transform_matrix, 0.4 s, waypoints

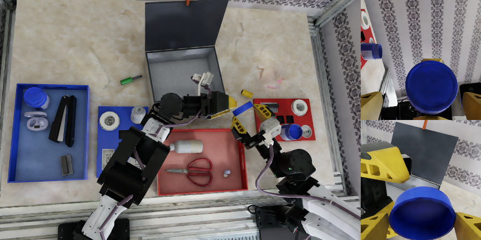R 312 -119 195, 88 46 -8, 47 -86 20, 60. L 334 -79 178, -6 -99 13, -6 13 99, 73. Camera 153 202 860, 20 -19 -96, -5 -98 19
right matrix: -0.027 0.467 0.884 0.312 0.216 -0.860 0.462 -0.119 0.976 0.204 -0.077 0.195; gripper: 0.060
left matrix: 0.996 -0.061 -0.062 0.334 -0.054 0.129 -0.990 -0.079 0.069 0.990 0.125 0.178; gripper: 0.073

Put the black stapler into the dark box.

right matrix: 0.139 0.522 0.841 0.310 0.339 -0.823 0.455 -0.126 0.930 0.222 -0.292 0.206; gripper: 0.019
left matrix: 0.994 -0.088 -0.057 0.327 -0.051 0.067 -0.996 -0.048 0.092 0.994 0.063 0.186
